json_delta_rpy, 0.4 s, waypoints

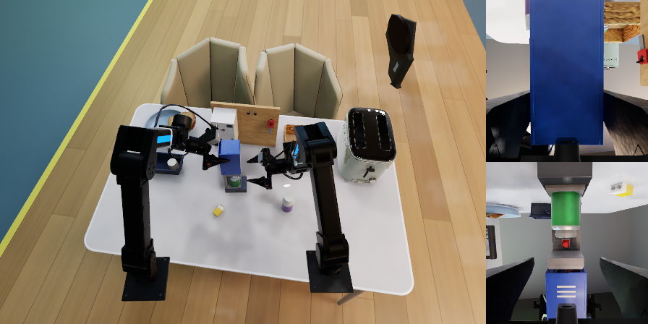R 381 -56 129, 5 96 -26, -100 5 0, 83. L 385 26 255, -4 -91 -41, 100 -5 1, 62. Camera -191 -28 1101, 54 0 -84, -4 -100 -3

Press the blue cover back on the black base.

{"right": {"position": {"x": -0.1, "y": 0.0, "z": 0.0}, "rotation": {"roll": -0.1, "pitch": -0.1, "yaw": 0.1}, "grip": 1.00}, "left": {"position": {"x": 0.4, "y": -0.5, "z": -10.4}, "rotation": {"roll": 0.0, "pitch": 0.2, "yaw": -0.1}, "grip": 0.26}}
